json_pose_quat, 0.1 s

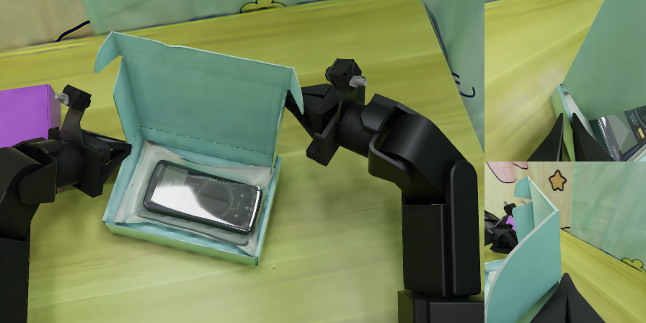R 446 -100 177, 69 69 -20, 71 -71 0, 0. L 477 125 56, 39 -68 -62, -69 -66 30, 9. Camera 106 25 775, 40 -9 -91, -21 -98 0
{"right": {"position": [0.446, -0.100, 0.177], "rotation": [0.243, -0.715, -0.295, -0.585], "gripper": 0.000}, "left": {"position": [0.477, 0.125, 0.056], "rotation": [0.288, 0.851, -0.294, 0.327], "gripper": 0.009}}

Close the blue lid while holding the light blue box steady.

{"right": {"position": [0.410, -0.083, 0.186], "rotation": [0.237, -0.716, -0.300, -0.584]}, "left": {"position": [0.473, 0.126, 0.050], "rotation": [0.286, 0.857, -0.291, 0.316]}}
